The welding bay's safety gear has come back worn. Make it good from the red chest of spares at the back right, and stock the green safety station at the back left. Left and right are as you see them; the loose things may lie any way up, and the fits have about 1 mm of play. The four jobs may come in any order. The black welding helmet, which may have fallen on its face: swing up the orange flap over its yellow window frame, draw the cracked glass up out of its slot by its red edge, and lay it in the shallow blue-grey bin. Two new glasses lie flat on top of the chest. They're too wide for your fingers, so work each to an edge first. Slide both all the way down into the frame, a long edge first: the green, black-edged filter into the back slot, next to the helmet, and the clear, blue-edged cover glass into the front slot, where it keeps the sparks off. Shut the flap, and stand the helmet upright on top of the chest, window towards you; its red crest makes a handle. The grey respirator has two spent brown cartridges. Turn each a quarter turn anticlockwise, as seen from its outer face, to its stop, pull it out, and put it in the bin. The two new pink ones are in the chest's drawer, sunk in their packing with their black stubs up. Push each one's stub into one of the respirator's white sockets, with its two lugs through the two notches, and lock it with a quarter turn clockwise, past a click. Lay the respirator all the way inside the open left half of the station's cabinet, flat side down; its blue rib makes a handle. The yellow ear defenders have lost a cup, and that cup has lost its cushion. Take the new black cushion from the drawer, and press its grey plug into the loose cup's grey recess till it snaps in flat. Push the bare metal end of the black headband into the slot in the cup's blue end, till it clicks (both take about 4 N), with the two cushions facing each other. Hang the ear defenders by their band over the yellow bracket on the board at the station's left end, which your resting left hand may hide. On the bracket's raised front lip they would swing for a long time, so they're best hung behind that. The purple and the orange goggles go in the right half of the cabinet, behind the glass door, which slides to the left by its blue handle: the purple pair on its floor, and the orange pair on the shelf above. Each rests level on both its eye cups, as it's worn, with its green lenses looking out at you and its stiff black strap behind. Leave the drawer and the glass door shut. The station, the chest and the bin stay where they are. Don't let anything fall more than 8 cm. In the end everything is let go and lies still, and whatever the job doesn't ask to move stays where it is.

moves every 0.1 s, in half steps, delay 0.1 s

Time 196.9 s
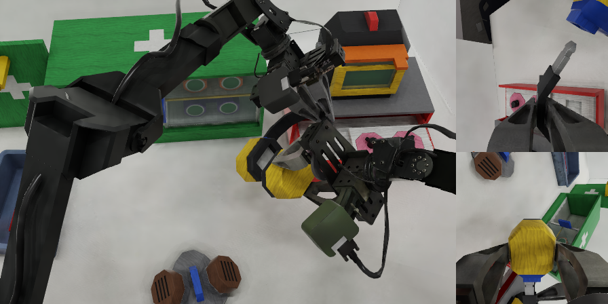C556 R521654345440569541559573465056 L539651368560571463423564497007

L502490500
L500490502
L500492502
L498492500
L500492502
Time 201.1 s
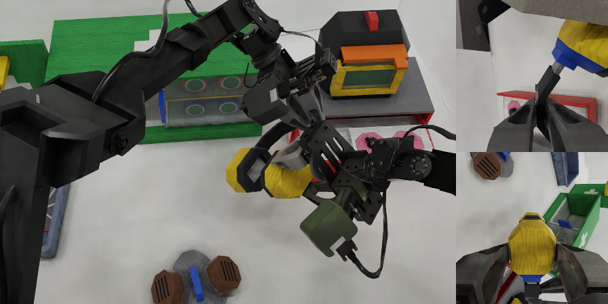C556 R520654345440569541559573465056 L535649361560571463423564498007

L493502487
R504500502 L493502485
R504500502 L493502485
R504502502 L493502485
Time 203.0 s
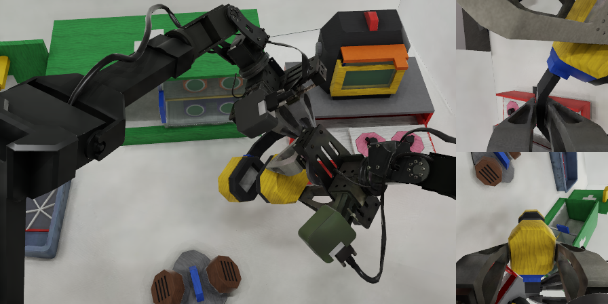C556 R518654343438569539560573466056 L531649358562571466424565497007

R513502515 L497504486496506504494
R513502515 L497506484496506504494
R513504515 L497506484496506504494
R513502517502506498490 L497506484496506504494
R513504515502506498490 L497506484496506502494
R513504515500506498490 L497506484496506502494
R513502515500508500490 L497506486496506504494
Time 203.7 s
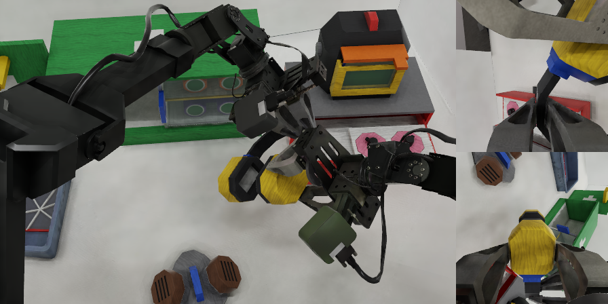C556 R518654343439569539560573467056 L531649358562571466424565497007

R513502515500508500490 L499506486496506504494
R513502515500508500490 L499506488496504504494
R513502517500508500490 L501506490496504502494
R513502515500506500515 L499506490496506504494
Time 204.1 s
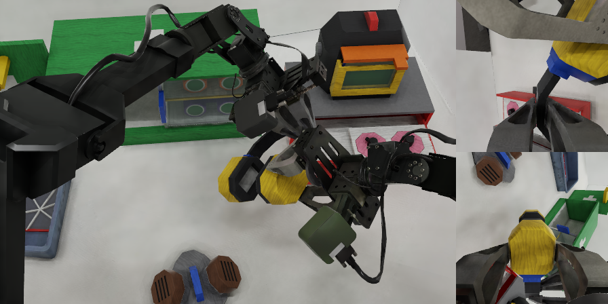C556 R518654343439569539560573467056 L531649358562571466424565497007

R513502515500506500515 L499506490496506504494
R513502517500506500512 L501506490496504502494
R502502502 L504506496
R496504496 L506506498
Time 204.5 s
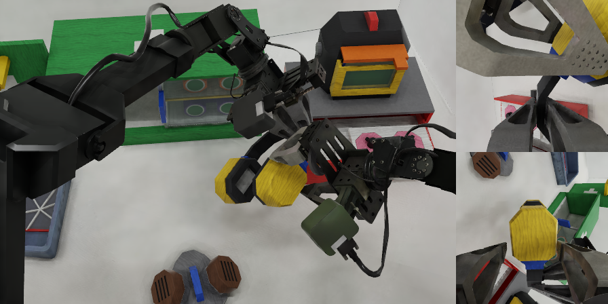C556 R521654346440568541559573465069 L530649357560571464423564498007

R496502496 L506506498
R496502496 L504508498
L504506498
L504504498
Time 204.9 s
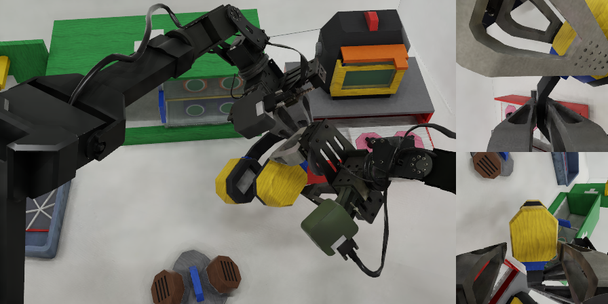C556 R521654345440569541559573465069 L531649357560571464423564498007

R513484489 L502504498
R527466482
R540448473
R553448468
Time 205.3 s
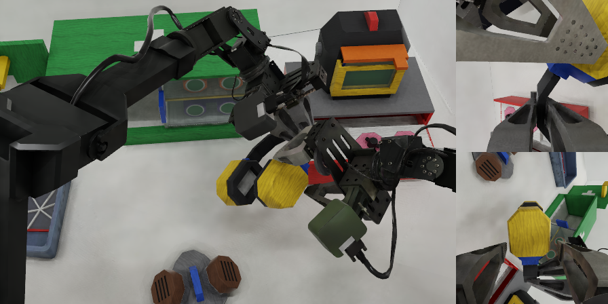C556 R523648343439568541559573465069 L531650356560571463423564497007

R549458470 L473498508513486509494
R540470475 L445498512527474516494
R525486486 L400490520550456522494
R515500493 L368486526568446527494
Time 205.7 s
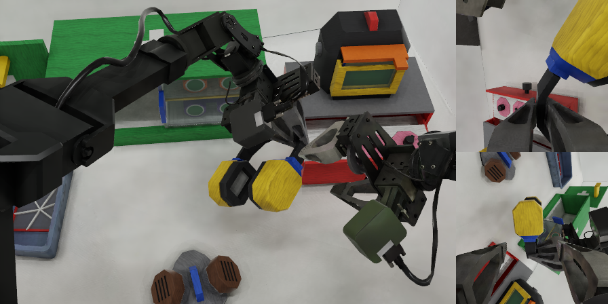C556 R530641338439568541559573467069 L524651357558579481419558496007

R506504498 L345486536578444524494
R504506500 L337490533582448523494
R504506500 L333494533581454518494
R504506500 L335496529579458514494
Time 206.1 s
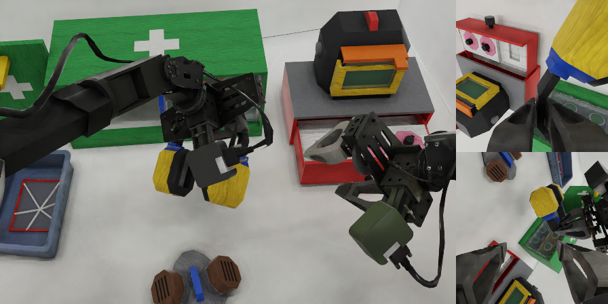C556 R530641338439568541559573466069 L499648363545581538414550495007

R504506500 L333502529575462516494
R502506500 L343510526565464519494
R502506500 L388510515543476513494
R502506500 L387514513543478515494
